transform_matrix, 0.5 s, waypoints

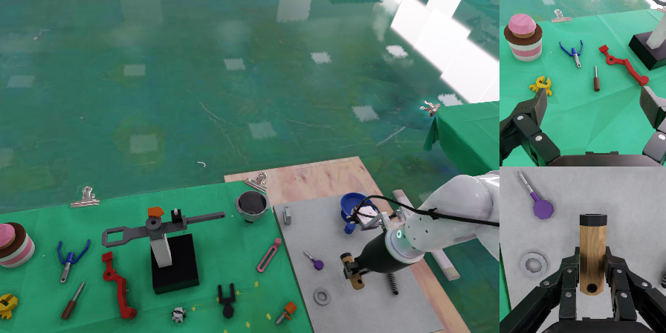R 446 -408 49, 18 0 -98, 0 -100 0, 26. L 384 357 198, 77 -41 -49, -37 -91 18, 96. Camera 220 -48 763, 63 -19 -75, -20 -98 7
right matrix: 0.984 -0.001 0.176 0.446 -0.001 -1.000 -0.002 -0.408 0.176 0.002 -0.984 0.049; gripper: 0.026
left matrix: 0.521 -0.372 0.768 0.384 -0.046 -0.911 -0.410 0.357 0.852 0.178 -0.492 0.198; gripper: 0.096

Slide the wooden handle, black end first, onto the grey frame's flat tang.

right matrix: 0.776 0.342 0.530 0.508 0.420 -0.907 -0.031 -0.377 0.470 0.247 -0.847 0.062; gripper: 0.012
left matrix: 0.760 -0.294 0.580 0.447 0.170 -0.771 -0.614 0.184 0.628 0.565 -0.536 0.209
